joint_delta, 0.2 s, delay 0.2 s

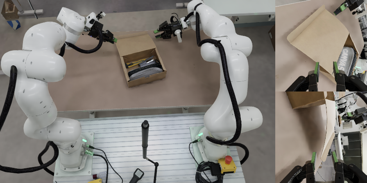R joints 3 48 0 -81 74 95 152, 668 -131 66, -16 95 -27, 12 29 95, 36. L joints -9 13 0 -114 -58 118 50, 569 147 136, -4 -76 -65, -37 -59 72, 37. Camera -272 22 1138, 43 -1 -90, -5 -100 -2

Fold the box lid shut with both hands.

R500500500500500500500501 L595660513598350348475501
